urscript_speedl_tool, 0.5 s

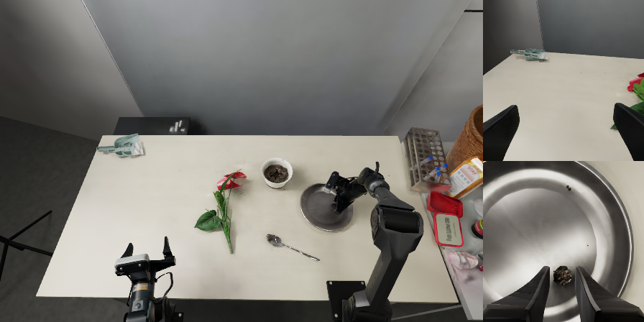R 350 973 470, -21 97 13, 55 1 84, 26. L -294 822 259, -16 27 95, 99 -2 17, 100. Camera 1001, -1 83 56, 100 2 0

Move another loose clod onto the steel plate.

speedl(in_tool([0.060, -0.008, -0.089, -0.01, 0.06, -0.01]), a=5) # right
rq_move(186) # right
speedl(in_tool([0.000, 0.000, 0.000, 0.00, 0.00, 0.00]), a=5) # left
rq_move(0) # left
